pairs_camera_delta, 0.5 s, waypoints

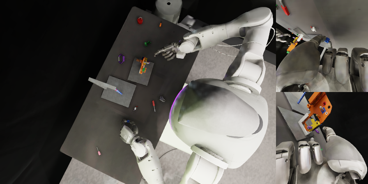R 123 -244 999, -87 50 7, -8 1 -100, 52, tips -58 -56 202, -56 -118 202, -29 -70 100, -9 -76 95, 8 -85 85. L -66 198 1020, 1 -43 90, -100 -4 0, 14, tips -42 86 191, -42 107 191, -23 78 97, -4 79 90, 17 85 83. Camera 1089, 0 -9 -100

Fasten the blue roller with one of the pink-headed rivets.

R: position x=+16 y=-51 z=+22 rotation rx=+31.1 ry=-1.4 rz=-14.6 grip=-1 | L: position x=+0 y=+0 z=+0 rotation rx=+0.0 ry=+0.0 rz=-0.1 grip=-14 middle middle_x=+0 middle_y=+0 middle_z=+0
